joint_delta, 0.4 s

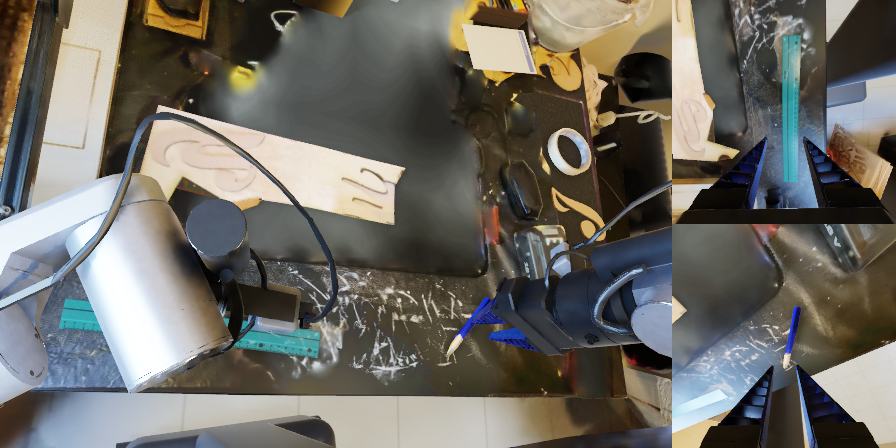R joints 10 -47 2 -141 -51 102 -15, 162 -269 68, 3 8 -100, -64 -77 -8, 34. L joints -21 52 -35 -140 54 93 123, 204 133 83, -1 -26 -96, -98 18 -4, 55. Camera 145 200 692, 24 -37 -90, -9 -93 35

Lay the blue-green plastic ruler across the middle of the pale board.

R446485573528475517644499 L451505447505515507456501
